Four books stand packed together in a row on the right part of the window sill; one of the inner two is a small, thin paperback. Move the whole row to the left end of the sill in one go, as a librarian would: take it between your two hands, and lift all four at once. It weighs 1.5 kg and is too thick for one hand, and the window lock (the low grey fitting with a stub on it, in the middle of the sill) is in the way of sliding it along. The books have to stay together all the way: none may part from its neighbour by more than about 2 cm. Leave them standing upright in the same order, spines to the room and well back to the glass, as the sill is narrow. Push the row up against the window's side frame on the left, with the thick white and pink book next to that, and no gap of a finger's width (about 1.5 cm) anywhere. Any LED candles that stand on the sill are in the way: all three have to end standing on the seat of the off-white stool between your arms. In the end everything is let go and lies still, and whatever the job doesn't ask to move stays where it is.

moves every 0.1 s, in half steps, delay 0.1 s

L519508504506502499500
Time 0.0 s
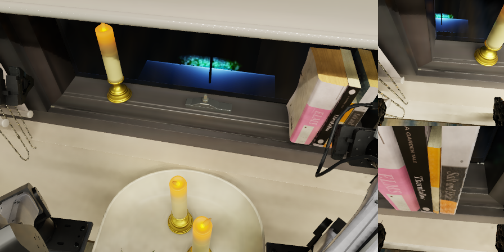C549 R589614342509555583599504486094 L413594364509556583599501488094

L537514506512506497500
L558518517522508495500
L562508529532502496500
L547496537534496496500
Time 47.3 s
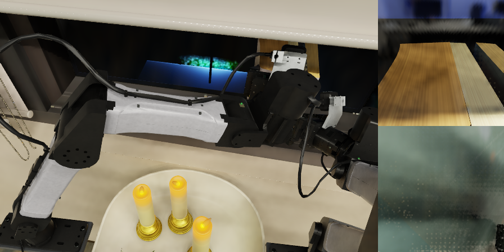C549 R563628370443519580578543545094 L553597376525509596597500475080

R470464487516478498500 L558470451491532461490
R471458489516478498500 L556456451493530459490
R473454489518478498500 L556446451494530454490
R473452489518478498500 L555438451494530452490
R471452489518478498500 L555438451494530452490
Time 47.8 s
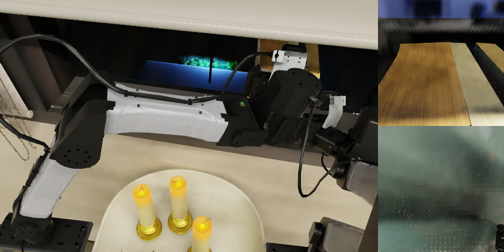C549 R563628370443519580578543545094 L553597376525509596597500475080

R473446489520476498500 L554438449494530452490
R473444489520476498500 L556440449494530452490
R473440491520476498500 L556442449494530452490
R475438491522476495500 L556442449494530452490
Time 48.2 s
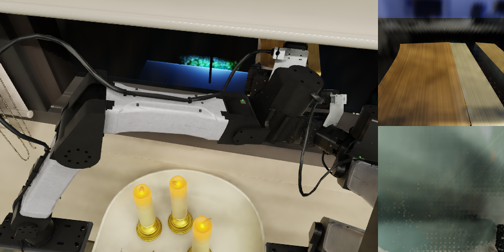C549 R563627370443519580578543545094 L553596376525509596597501475080

R475438491522476495500 L556446449494530452490
R474438489524476495500 L558448449494530452490
R476436489526476495500 L560452448494530452490
R474436489526476495500 L560452448494530452490
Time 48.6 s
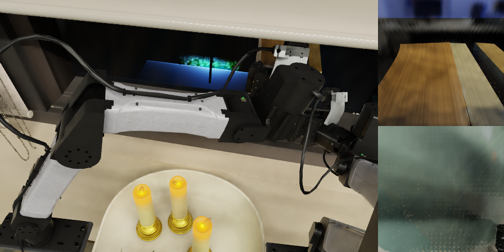C549 R564626370443519580578543545094 L553595376525509596597500475080

R473438489526476495500 L558454449494530452490
R473438489526476495500 L558454449494530452490
R473440489526476495500 L558456449494530452490
R473440489524476495500 L558456449494530452490
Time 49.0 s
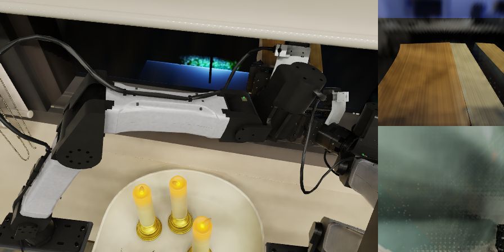C549 R564625370444519580578543545094 L553595376525509596597500475080

R473440489524476495500 L558456449494530452490
R473440489524476497500 L558456449494530452490
R471440489526476497500 L558456449494530454490
R471442489524476497500 L556456449494530454490
R468466472514476500500 L540446431494526450490
R468490453505478505500 L522436413494524450490
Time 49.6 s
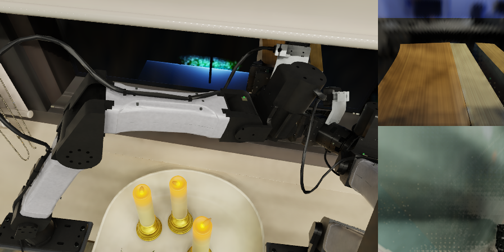C549 R564625370444519580579542545094 L553594376525509596597500475080

R466498450501478506500 L515434410494522450490
R457500441501476510500 L508438400492520453490
R448502436499472512500 L500440397492520455490
R445500430501472512500 L495438394492518455490
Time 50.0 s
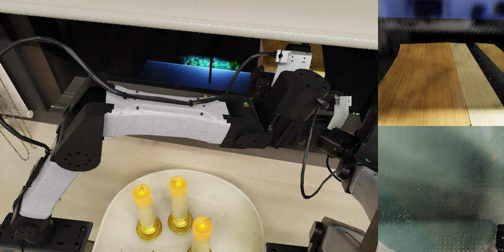C549 R564626366445520581580542543094 L553595372524509597597499476080

R441496427502470514500 L493436392491518457490
R441496427500470514500 L491438392491516457490
R441500427498468516500 L489444395491516457490
R446502440498468516500 L495444410491518457490
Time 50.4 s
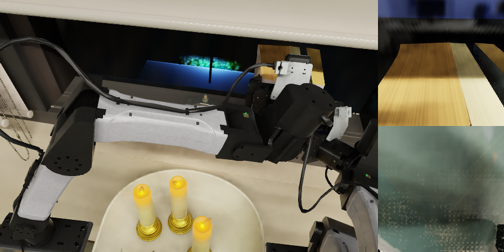C549 R561626359445520581579542544094 L551595365522509597598500478080

R449504444498468516500 L494448414491516457490
R451504445496470517500 L494450418489516457490
R451502444498470516500 L492450416489516457490
R454500451498472516500 L495446424491516457490
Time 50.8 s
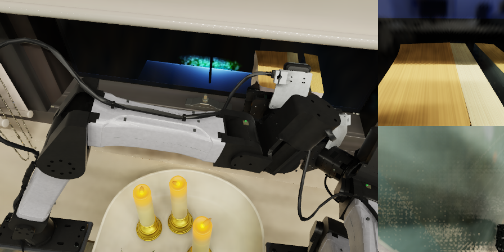C549 R559626354443520580578543545094 L549596360521509597598501479080

R456496457500472516500 L498442430490516455490
R459494463502472514500 L500436434490516455490
R461494462504474514500 L500434434490516453490
R461492462504474514500 L500428432490516451490
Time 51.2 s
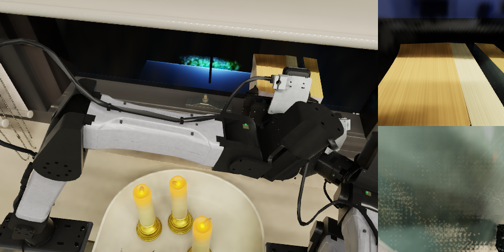C549 R558626351443519580578543546094 L547596357520509598598501480080

R461490464505474511500 L500422432490516449490
R464488468505472511500 L500420436490516449490
R464488472505472511500 L503422439490516451490
R465488474505474511500 L505422441490516451490
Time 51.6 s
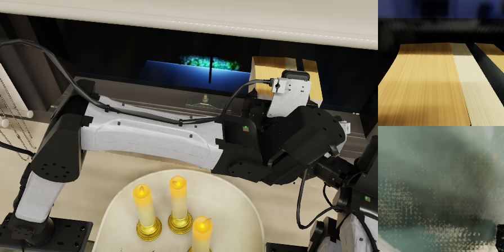C549 R557626350443519580578543546094 L547596356520509598598501480080

R465486474505474511500 L505422443492516451490
R467488474505474511500 L505420443492516451490
R467490476505474511500 L505422443492516451490
R467490476503474512500 L505422443492516451490
R467490476503474512500 L505422443492516451490
R467488476505474511500 L505422443492516451490
R467488476505474511500 L505422443492516451490
R464486484503478512500 L489412445492516449490
R461486495499484512500 L473402445494516448490
R452476500505488511500 L459400447494516446490
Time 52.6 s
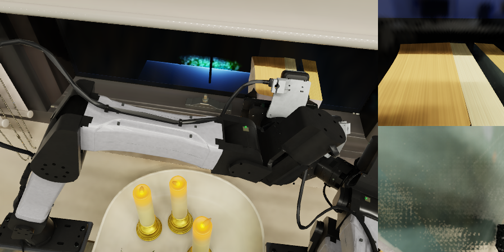C549 R556626350442519579577543546094 L546596356519509598598501480080

R448470506510496513500 L453398447493518444490
R449464510515498510500 L456404455493518442490
R452462516517502510500 L459410463493518440490
R452462522517502510500 L462418468491520439490
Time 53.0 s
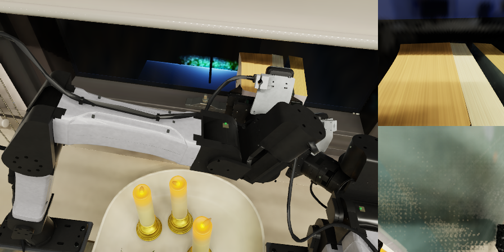C549 R548624350440516578575545549094 L538593355520509598598503480080

R453464524517502510500 L465422474491520439490
R453458524520502512500 L469426478489522439490
R453452524522502513500 L471426479488524437490
R452440522524502517500 L473426479488524437490
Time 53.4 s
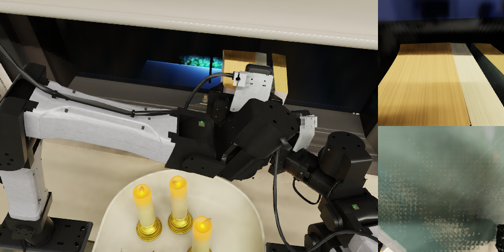C549 R538623352438516577574546550094 L529593357519509598598505480080

R450430520526502519500 L473426479490526437490
R448412518529502523500 L473426477490526437490
R446394519533502526500 L473426477490526437490
R440386523534502530500 L467422480492524436490
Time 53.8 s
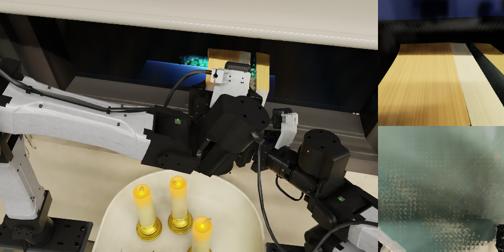C549 R531624353438517577574546549094 L522593359520509598598505479080

R433376526532502534500 L462418482492524432490
R423376529530502535500 L452420486492524432490
R415378530531504537500 L446422488494524434490
R440384523529504537500 L472426481494526434490
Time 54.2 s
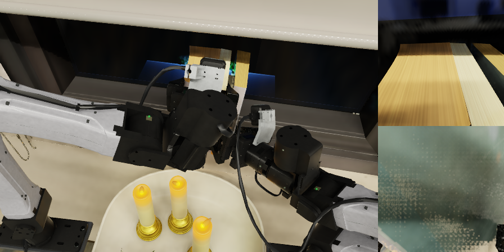C549 R520624356438518576574546549094 L511593361520510598598506479080

R438388524529504537500 L474432481494526436490
R433392526525504537500 L472438485495526440490
R439396526524502535500 L480444484495526442490
R432398524522502536500 L474442485495526442490
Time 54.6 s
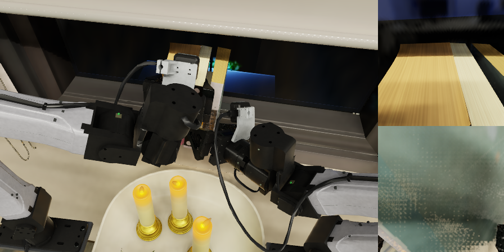C549 R510623358438516577573546550094 L500592363520510597598506479080

R426404525520502534500 L472444487497528444490
R438406524518502532500 L482448484495528444490
R430408525518500532500 L476450485498528448490
R424414525516500532500 L474452487498528450490
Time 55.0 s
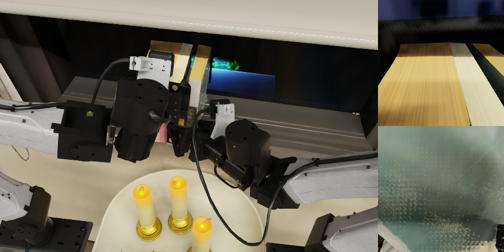C549 R500623360438516577574546550094 L491592365520510598598505479080

R434418522516500532500 L484460486496528452490
R428420523516500532500 L482460486499530456490
R428424523514500531500 L484464488499532458490
R434428522514500529500 L490470487497532460490
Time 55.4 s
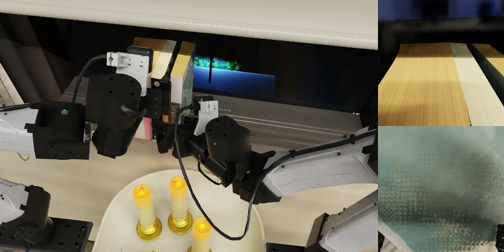C549 R491622362438515577573546550094 L482591367520509598598505480080

R438428522514498529500 L496466486499532460490
R446428523514500529500 L506464487501532460490
R446434523512498529500 L509468489501532460490
R450434522512498529500 L514466486501532460490
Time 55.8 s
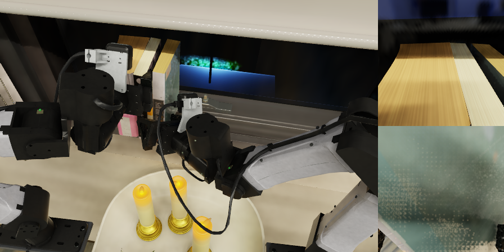C549 R483622364438515577573546551094 L473591369520510598598504480080

R458434519512498529500 L522464485503532459490
R464434516511500527500 L526462485503530457490
R468436516511500527500 L528462484503530457490
R468436516511498527500 L526460485503530457490
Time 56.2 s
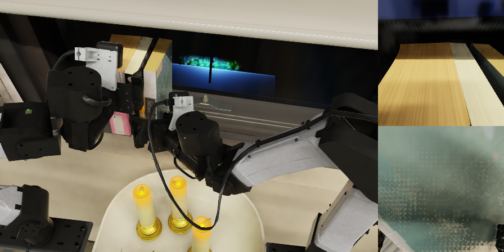C549 R479622365437515577573546551094 L470591371520510598598504480080

R468436518511498527500 L524460485505528455490
R466438516511498525500 L524460485505528455490
R470438516511498525500 L528458484505528455490
R475436513511498525500 L532458482505528455490
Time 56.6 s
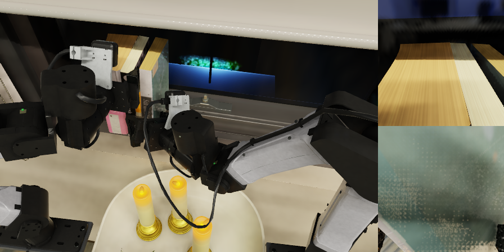C549 R477622366437515577573546551094 L467591371520510598598504480080

R479436511511498525500 L538458479505528455490
R479438511511498525500 L538458479505528455490
R479438511511498525500 L538458479505528455490
R479438511511498527500 L538458479505528455490
R479438511511498525500 L538458479505528455490
R479438511511498525500 L538458479505528455490
R479438511511498525500 L538458479505528455490
R474440535510500517500 L537450491510534452490
R469442558511502509500 L539440503514540450490
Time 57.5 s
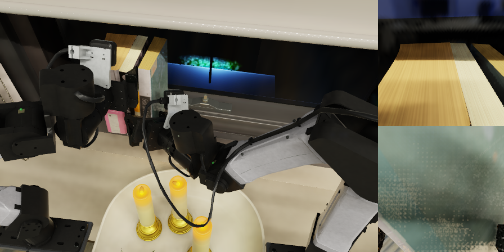C549 R477622366438515577573546551094 L467591372520510598598504480080

R456438570513496510500 L532434518518542451490
R448436571516492514500 L533428522522542451490
R446442569516490518500 L541434525523544457490
R448448571516492518500 L550440526523546461490
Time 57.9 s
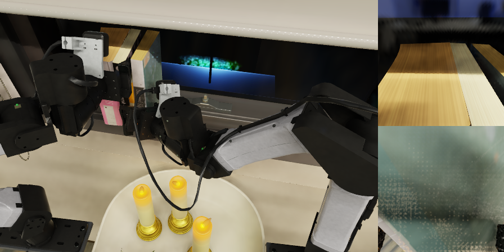C549 R472622374438517577574544550094 L462592380519510598598501481080

R450450571517492520500 L554444528524548465490
R452450570516494518500 L558446529524550467490
R447448563516494518500 L551442518526550469490
R440442556518494518500 L541436509528550468490
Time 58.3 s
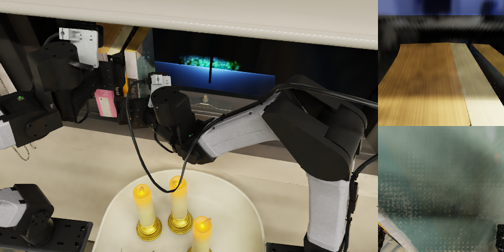C549 R467625384438518577575544550094 L457594390518512598598502482080

R433446542516494518500 L525416489536550467490
R429452533514496516500 L513398474542548467490
R426464521510496513500 L512400466545548470490
R423474513507496511500 L510402465545546472490
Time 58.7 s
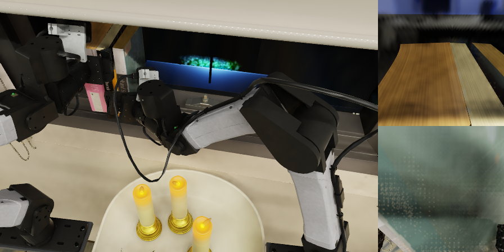C549 R458626390438518576575544550094 L447596396518512598598501482080

R427488511505498509500 L512400466545544476490
R427502511503496508500 L514398468546544478490
R431516512498498504500 L511400471548540482490
R433532512496498500500 L505400471549536486490
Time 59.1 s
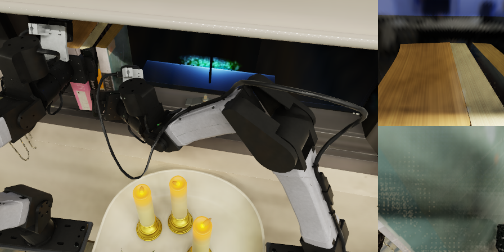C549 R450626392438518577575543550094 L439596398518511598598500482080

R437548512492498497500 L502410480547534490490
R441564511489498495500 L497418488544530497490
R447570512489500493500 L496436497538526499490
R455576513487502492500 L497454504532524502490
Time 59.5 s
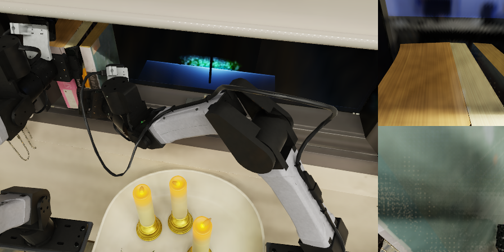C549 R441627394438517577575542551094 L430597400517510598598500483080

R471576510487502492500 L512454503530524500490
R479576507487500490500 L514470500525522503490
R480576504487500490500 L512480497519518504490
R482576502487500492500 L514482496519518504490
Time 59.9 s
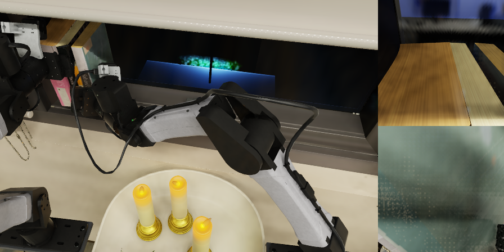C549 R437627396440517578576542550094 L426597402519510598598499481080

R480576502487500492500 L512492497515516504490
R482576502487498492500 L514500496511516505490
R480576502487498492500 L512506497509516505490
R482576502487498494500 L511510495507516505490
